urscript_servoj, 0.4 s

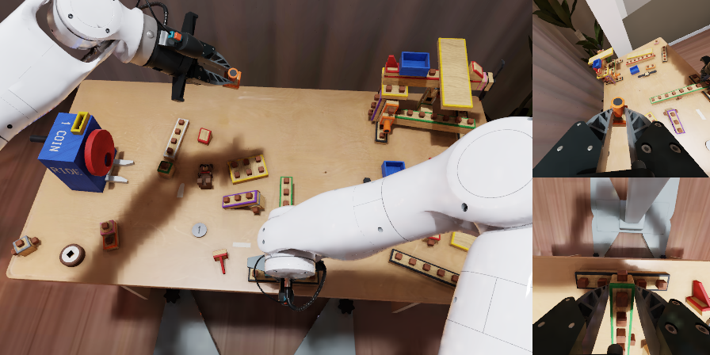R joints 16 -73 -53 -115 -6 3 40, 289 -73 38, 5 0 -100, -3 100 0, 31. L joints 1 -50 -7 -68 -36 3 -61, 578 59 333, 24 -73 -64, -89 10 -44, 14. Camera 105 -46 829, 47 3 -88, 7 -100 0
servoj([0.2855, -1.2766, -0.9278, -2.0079, -0.1123, 0.0540, 0.7048]) # right
rq_move(157) # right
servoj([0.0200, -0.8679, -0.1306, -1.1857, -0.6204, 0.0515, -1.0685]) # left
rq_move(211) # left

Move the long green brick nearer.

servoj([0.3058, -1.2687, -0.9260, -2.0260, -0.1023, 0.0522, 0.7097]) # right
rq_move(255) # right
rq_move(255) # left
